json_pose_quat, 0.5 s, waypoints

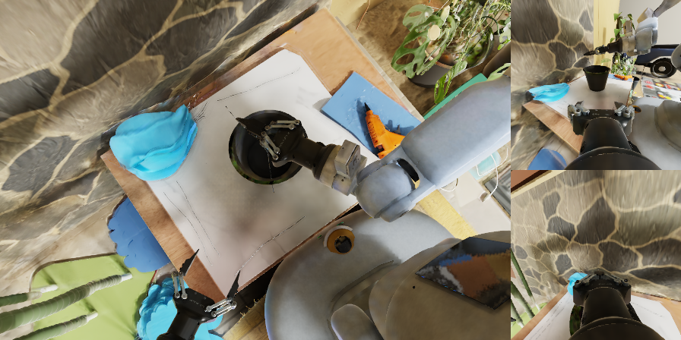R 455 79 209, 85 46 -24, 46 -89 -8, 0. L 253 257 104, 49 -77 -42, -84 -54 0, 93. Camera 244 174 1008, 14 -9 -99, -53 -85 0
{"right": {"position": [0.455, 0.079, 0.209], "rotation": [0.175, -0.770, -0.161, -0.591], "gripper": 0.000}, "left": {"position": [0.253, 0.257, 0.104], "rotation": [0.261, 0.739, -0.404, 0.472], "gripper": 0.093}}

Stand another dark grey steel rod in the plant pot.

{"right": {"position": [0.455, 0.076, 0.159], "rotation": [0.172, -0.771, -0.157, -0.592]}, "left": {"rotation": [0.261, 0.739, -0.404, 0.471]}}
